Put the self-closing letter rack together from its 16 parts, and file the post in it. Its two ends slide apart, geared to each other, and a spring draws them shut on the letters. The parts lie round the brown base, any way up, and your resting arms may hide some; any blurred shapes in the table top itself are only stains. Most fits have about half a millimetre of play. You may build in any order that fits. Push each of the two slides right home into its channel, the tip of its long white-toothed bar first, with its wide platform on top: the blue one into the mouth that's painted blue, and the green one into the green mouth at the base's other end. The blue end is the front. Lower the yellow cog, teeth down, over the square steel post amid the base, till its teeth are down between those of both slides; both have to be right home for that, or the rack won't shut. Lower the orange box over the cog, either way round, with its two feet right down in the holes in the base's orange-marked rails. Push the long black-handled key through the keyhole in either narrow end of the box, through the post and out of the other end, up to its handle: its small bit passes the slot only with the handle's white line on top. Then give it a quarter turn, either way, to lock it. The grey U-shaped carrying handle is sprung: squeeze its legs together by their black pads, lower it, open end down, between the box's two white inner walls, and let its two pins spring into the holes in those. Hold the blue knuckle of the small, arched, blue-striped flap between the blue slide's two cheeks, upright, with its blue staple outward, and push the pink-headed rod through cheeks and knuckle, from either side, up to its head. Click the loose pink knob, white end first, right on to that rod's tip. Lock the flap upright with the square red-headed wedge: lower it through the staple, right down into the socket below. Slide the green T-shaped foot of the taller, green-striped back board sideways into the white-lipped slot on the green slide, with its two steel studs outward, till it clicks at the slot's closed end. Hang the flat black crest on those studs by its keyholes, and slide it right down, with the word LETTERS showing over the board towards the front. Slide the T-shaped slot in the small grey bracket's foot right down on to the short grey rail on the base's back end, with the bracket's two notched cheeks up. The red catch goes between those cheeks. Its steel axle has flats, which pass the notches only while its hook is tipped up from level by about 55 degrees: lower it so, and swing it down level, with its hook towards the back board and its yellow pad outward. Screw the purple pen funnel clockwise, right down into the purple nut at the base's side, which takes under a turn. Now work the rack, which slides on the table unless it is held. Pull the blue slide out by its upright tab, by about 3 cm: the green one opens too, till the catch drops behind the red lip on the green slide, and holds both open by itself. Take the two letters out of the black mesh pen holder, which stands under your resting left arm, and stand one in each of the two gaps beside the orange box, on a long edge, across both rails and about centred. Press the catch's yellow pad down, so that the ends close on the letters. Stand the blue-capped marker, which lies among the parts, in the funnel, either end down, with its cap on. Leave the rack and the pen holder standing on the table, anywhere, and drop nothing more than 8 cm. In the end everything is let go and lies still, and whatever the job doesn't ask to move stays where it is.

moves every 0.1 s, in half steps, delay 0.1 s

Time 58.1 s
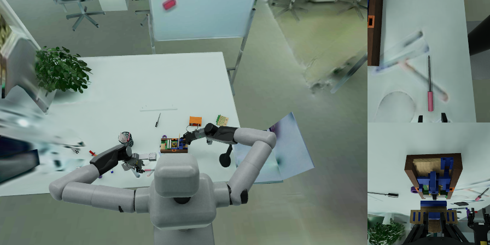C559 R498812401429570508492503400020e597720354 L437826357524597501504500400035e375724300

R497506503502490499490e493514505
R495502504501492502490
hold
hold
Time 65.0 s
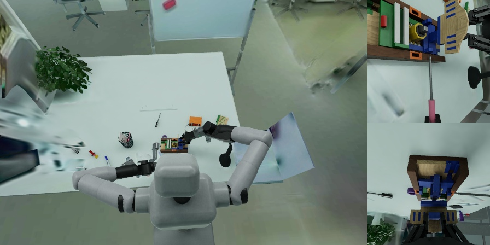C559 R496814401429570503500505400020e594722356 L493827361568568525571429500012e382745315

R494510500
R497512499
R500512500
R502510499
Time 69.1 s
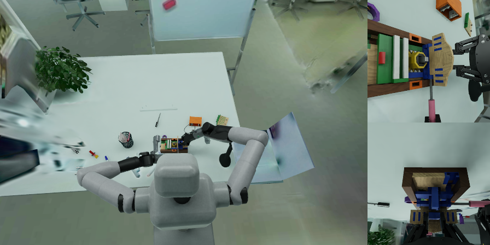C559 R495820401429571499500499400020e591725358 L494827374569568526570429501012e386748320

L500500523
L499498526
L498498529
L496498531e504512501
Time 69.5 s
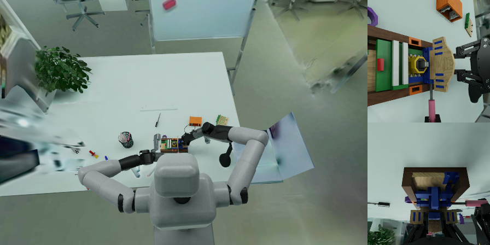C559 R496820401429571500500500400020e591725358 L494828377569568524570429501012e387749322

R499500496 L493496534505496502490e504512499
R498500494 L493496534505496502490
R497500492 L491496535504496501490
R497500492 L500500500500500500490
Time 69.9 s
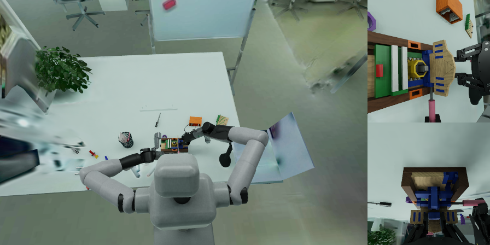C559 R496820402429571500500500400020e591725358 L494827380569568525570429501011e388750322

R498502494 L500500500500500500490
R498502494
R499500496
R499500496
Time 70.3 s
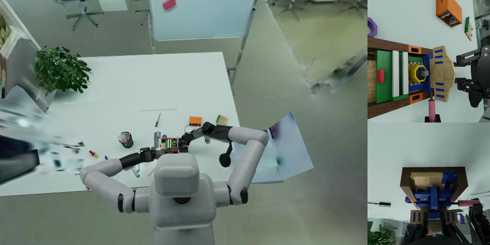C559 R496820402429571500500500400020e591725358 L494827381569568525570429501011e388750322

R499500496
R499500496 L501500496
R499500496 L499498492498500501490
R499500496 L500498494
R499500496 L501498496
hold
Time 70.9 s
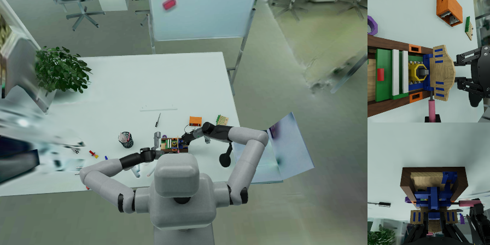C559 R496820401429571500500500400020e591725358 L494827380569568525570429501011e388750322

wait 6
L499500503
L498500507499502503490
L498500513
L500500519
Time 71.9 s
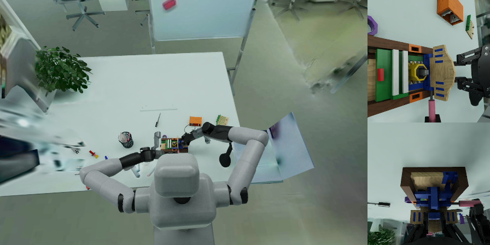C559 R496820401429571500500500400020e591725358 L494827380568569523571430501011e388750322

L500500517
L500500517e503512497
L499500520e505514496
L499500515
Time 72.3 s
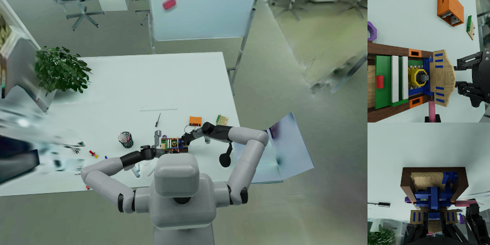C559 R496820401429571500500500400020e591725358 L494827382568570523571430501011e389751323

L499500515
L499500520
L500500517
L500498511
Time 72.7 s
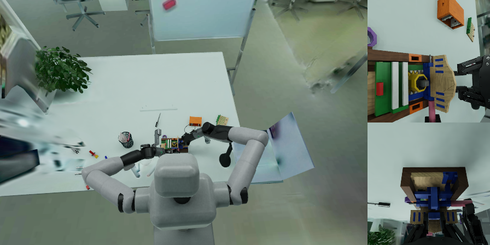C559 R496820401429571500500500400020e591725358 L494827384568569523571430501011e390752324

L499498509
L499500509e501508496
L499500509e501508496
L499500509
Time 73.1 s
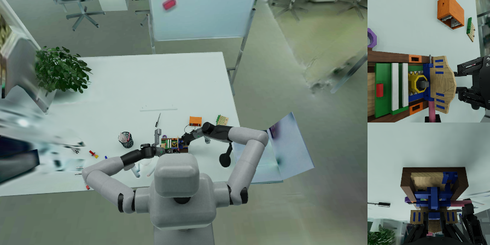C559 R496820401429571500500500400020e591725358 L494827384568569523571430501011e390752323

L498500507
L498500507
L498498507
R497500499498500501523 L498498507
R497500499498500501523 L498500507
R498500501500500500519 L498500507
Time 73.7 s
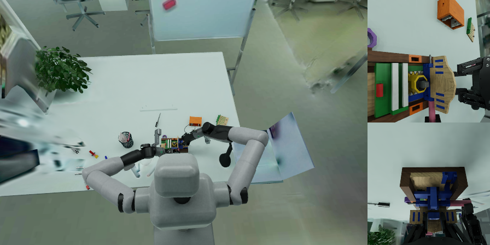C559 R495821400429571498501498400037e591725358 L494827384568569523571430501011e390752323

R502498510502500499505 L498500507
R501498508 L498500505
R501498508 L498500505
R502498506 L497500503
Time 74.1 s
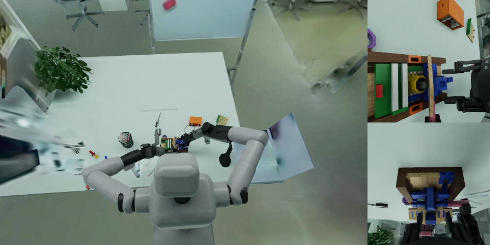C559 R495821400429571498501498400041e590726358 L494827385568569523571430501012e390753323

R501498504 L499500503
hold
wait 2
L498500501500500500523
L498500501500500500523
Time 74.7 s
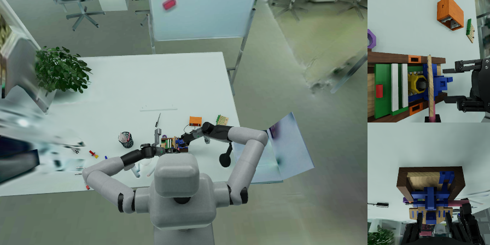C559 R495820401429571498501499400041e590725358 L494827385568569524571430501013e390753323

L499500498499500498518
L502502493
L500504494
L502504493
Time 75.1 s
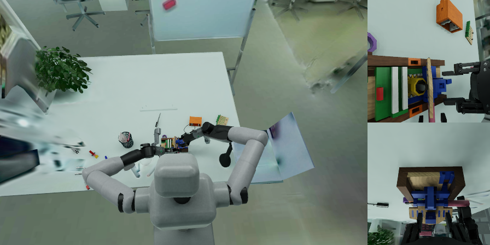C559 R495820401429571498501499400041e590725358 L494827386568569524571429501033e390753323

L501502496
hold
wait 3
R509492501 L495490498
R517484500 L490482495
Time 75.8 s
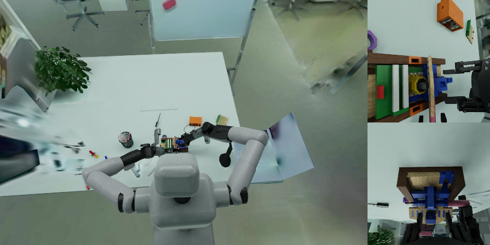C559 R496820401429571498501499400041e591725358 L494827385569569523571429501033e389752322

R525476499 L480466497
R531472497 L473456497
R540480500500502500495 L479460501515506499500
R548488502500502500495 L486468503526510495500e481494466
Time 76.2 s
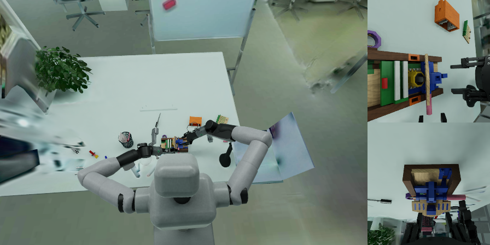C559 R501815401429571499501499400041e595723356 L490821384569568524570429499033e386749319

R543496501500500500494 L492466501533514490500e481498460
R536498504 L492464501538518488500
R516492515500508506500e520514484 L492460503545520488496
R501484525502516512500e519518487 L493460505546520487500
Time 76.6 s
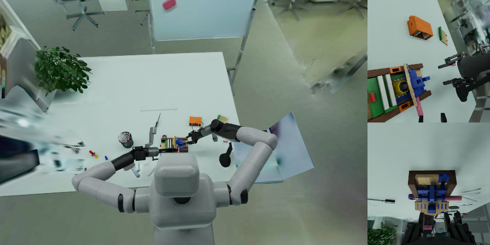C559 R508813403428570501499500400035e599722352 L489811385578553533562429466032e382747312

R484474538502522518500 L497460503545520488495
R474464546502526523500 L496462506545520488500
R471458561503532525495 L496464508546520487500
R475454571503538525495 L497466510547520489500
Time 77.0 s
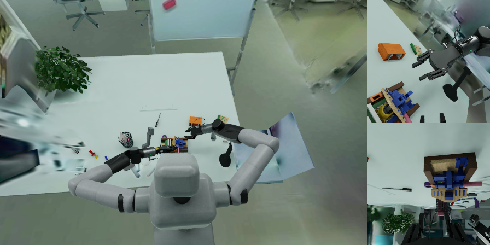C559 R505807412421560515482500402034e602725351 L489803385587535534549439438028e381746309

R481450581501542525500 L497468510543520489500
R485448586501544527500 L501468508543518489500
R497452592501546525500 L502474510539516490500
R506456592498548524500 L503476508535516490500
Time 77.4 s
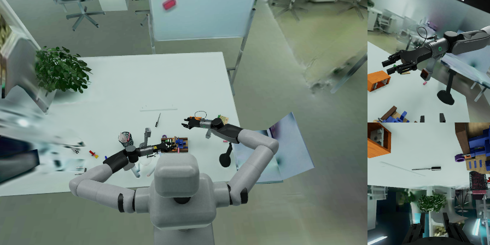C559 R502796430420544541452495412031e602728350 L489796386594517529534460415028e381748310

R517462589497548522500 L501482508529514492500
R524468585497548520500 L503486508525512493500e514524510
R539476579496550518495 L503490508521508494500e513524506
R546482573493548517495e492528503 L502492506518506496500
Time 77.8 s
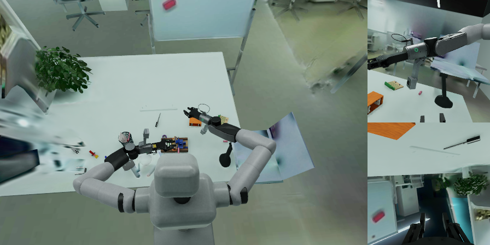C559 R507788450435534568425484436030e600731351 L489792387597506522523477405028e384752312

R557492564491550516495e494528500 L501496504512504498500
R563500558491550516500 L501496504508502497500
R567510544490550514500
R572514535488550513500 L503500501504502499500
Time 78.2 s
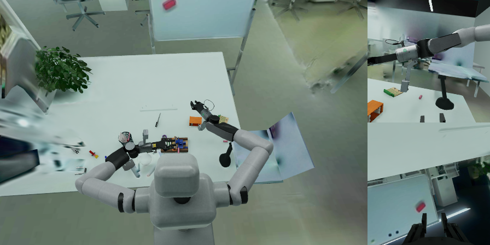C559 R523786465465532588408471474025e599736352 L489791387598502520520484403028e385754313

R575522520486548514500
R579526512485550512500
R578536497483550511500
R574538488483548511500
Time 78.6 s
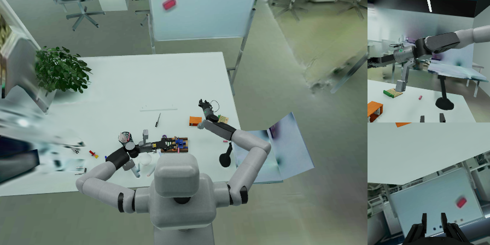C559 R541791468496541591408462513025e597739352 L489791387598502519519485403028e386754314

R571546472481548511495
R569548462481548511495
R560550448478546510500
R557552439476546511500
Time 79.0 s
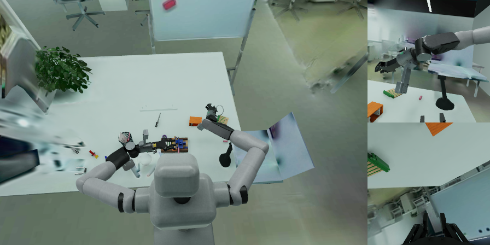C559 R555799462522552582421460546021e595741353 L490791387598502519519485403028e386754314

R544552429476546511500
R540552422476546509500
R528550413474544510500
R525548410472544510500
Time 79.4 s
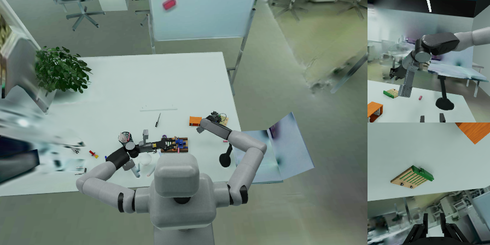C559 R566810446543568560445467577021e594742354 L490791387598502519519485403028e386754314

R515542407472542510500
R510536409474540510500
R510514428480534503500
R505514430480532503500e472444523
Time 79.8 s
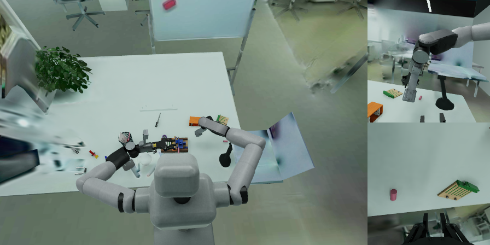C559 R569820424551582526478483596021e590734358 L490791387598502519519485403028e386754314

R502512440480528503500
R502506452484524502500
R500508458486520503500
R500508464486516503500
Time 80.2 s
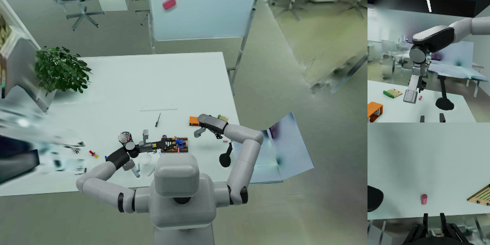C559 R569823412551586505497496600021e587728360 L490791387598502519519485403028e386754314

R519510482492510503500
R536510500
R542516500e508488497
R538520499e500484500
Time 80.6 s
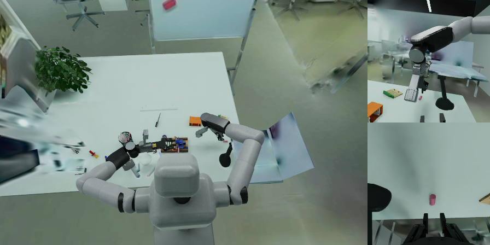C559 R573825410549587499502500600021e587726360 L490791387598502519519485403028e386754314

R531510504
R518508502
R508506499
R505504496e492494503
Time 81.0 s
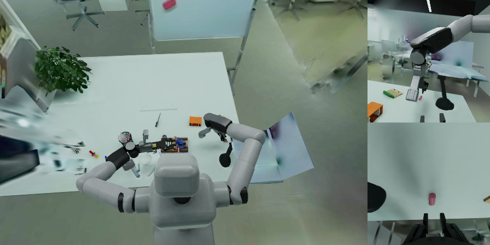C559 R577827411550587500501499600021e587725360 L490791387598502519519485403028e386754314

R503504497e492494503
hold
R499500498
hold
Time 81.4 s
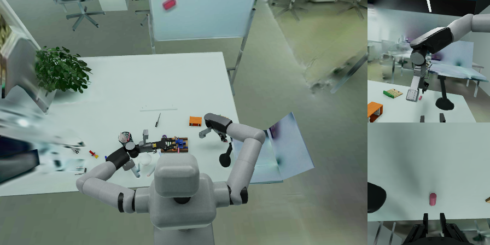C559 R578827411550587500502499600021e587724360 L490791387598502519519485403028e386754314

hold
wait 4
R504516501
R511528500499502498500
R510528498
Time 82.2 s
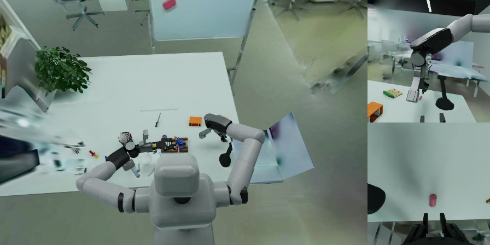C559 R578829410550586500502500600021e587725360 L490791387598502519519485403028e386754314

R508524499
R508520499
R508518499e492500503
R507516502e491498503
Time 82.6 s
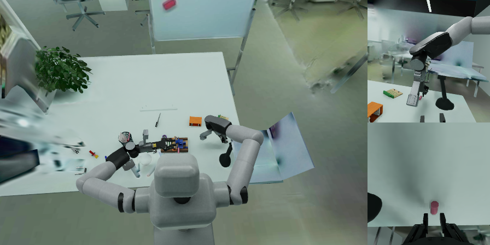C559 R580833410550586499502500600021e586728361 L490791387598502519519485403028e386754314

R510510505
R510510503
R511514500
R508510499
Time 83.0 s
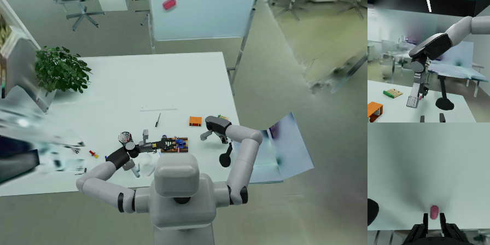C559 R581836410551586499502500600021e585728361 L490791387598502519519485403028e386754314

R506504500
R504502501
R504502501500502500480
R504500501500502500480
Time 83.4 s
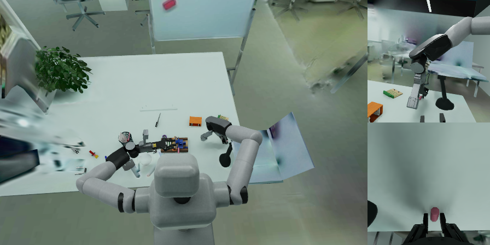C559 R582837410551586499502500600017e585729361 L490791387598502519519485403028e386754314

R503500501500502500488
R502500499500502500488
R500500500500500500488
hold
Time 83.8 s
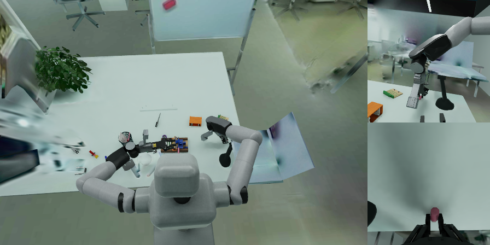C559 R582837410551586499503500600013e585729361 L490791387598502519519485403028e386754314

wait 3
R500490500 L510500503
R500478500 L520500503
R501464502 L532500507
R501458502 L541498508
R487460498 L534498507
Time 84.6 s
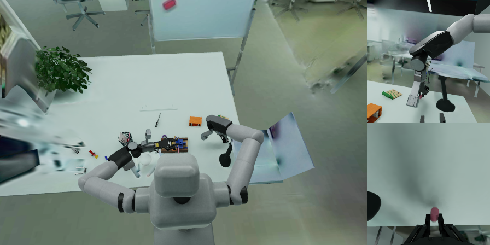C559 R582832410550586498503501600013e586726361 L494792388598502519519485403028e387756316

R475464494 L525498504
R454466489500500506490 L513500502
R440464486498500513490 L507500502
R431464485496498531490
